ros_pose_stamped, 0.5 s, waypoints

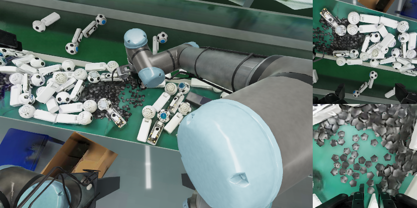R 469 38 53, 0 1 -100, 96 29 0, 23. L 373 361 434, 48 0 -88, -1 100 -1, 88. Camera 69 -2 760, 39 -5 -92, -5 -100 3
right_pose: {position: {x: 0.4694, y: 0.0376, z: 0.0525}, orientation: {x: -0.595, y: -0.804, z: -0.001, w: 0.003}}
right_gripper: {position: 0.0229}
left_pose: {position: {x: 0.3734, y: 0.3606, z: 0.4341}, orientation: {x: -0.004, y: 0.969, z: -0.003, w: 0.247}}
left_gripper: {position: 0.0876}

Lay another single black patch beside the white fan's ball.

right_pose: {position: {x: 0.4721, y: 0.0394, z: 0.0136}, orientation: {x: -0.596, y: -0.803, z: -0.001, w: 0.003}}
right_gripper: {position: 0.0232}
